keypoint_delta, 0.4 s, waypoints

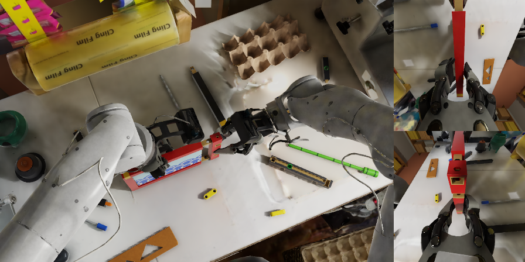R 43 984 274, -88 30 -37, -39 0 92, 19. L -75 912 224, 24 97 10, 37 0 -93, 19. Camera 1063, 0 95 30, 100 0 0

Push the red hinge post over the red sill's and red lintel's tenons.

R495501497492498517504498487 L502500500492500514502500487
